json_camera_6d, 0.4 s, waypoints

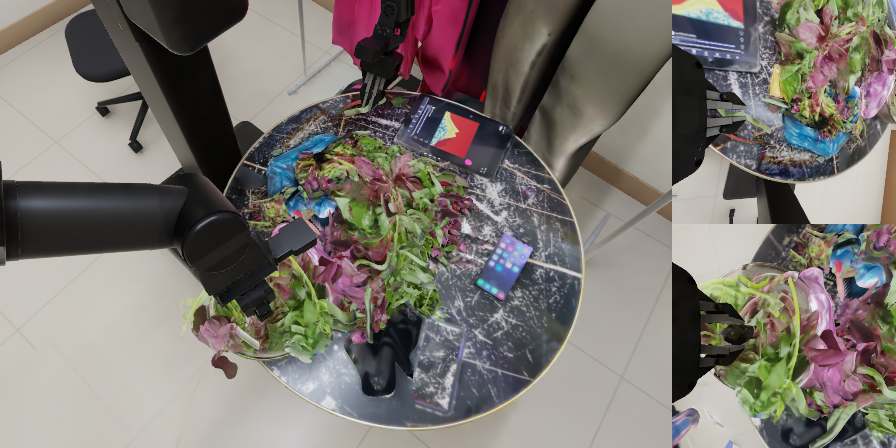R -141 142 767, 0 45 89, 61 71 -35, 33. L 80 -289 1018, -22 73 64, -86 -45 22, 11. Camera 829, 1 -45 -89
{"right": {"position": [-0.141, 0.142, 0.767], "rotation": [0.790, -0.545, 0.280, 0.613, 0.707, -0.354], "gripper": 0.033}, "left": {"position": [0.080, -0.289, 1.018], "rotation": [-0.454, 0.506, -0.734, -0.864, -0.453, 0.222], "gripper": 0.011}}

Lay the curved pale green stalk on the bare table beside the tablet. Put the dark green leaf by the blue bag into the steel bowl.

{"right": {"position": [-0.142, 0.153, 0.776], "rotation": [0.774, -0.563, 0.289, 0.633, 0.692, -0.346], "gripper": 0.028}, "left": {"position": [0.081, -0.289, 1.032], "rotation": [-0.454, 0.505, -0.734, -0.864, -0.451, 0.224], "gripper": 0.008}}
